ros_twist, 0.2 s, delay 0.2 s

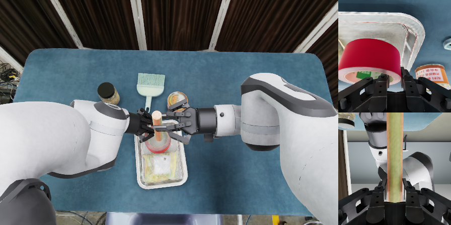R 425 32 265, -8 99 -7, -100 -8 0, 25. L 472 58 54, 12 -69 -71, 98 19 -1, 18. Camera 230 -2 849, 36 2 -93, 7 -100 1

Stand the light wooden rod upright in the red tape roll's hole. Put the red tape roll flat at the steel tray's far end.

right_twist: {linear: {x: 0.000, y: 0.000, z: 0.002}, angular: {x: 0.00, y: 0.00, z: 0.00}}
right_gripper: {position: 0.000}
left_twist: {linear: {x: 0.001, y: 0.000, z: -0.002}, angular: {x: 0.00, y: 0.00, z: 0.00}}
left_gripper: {position: 0.000}
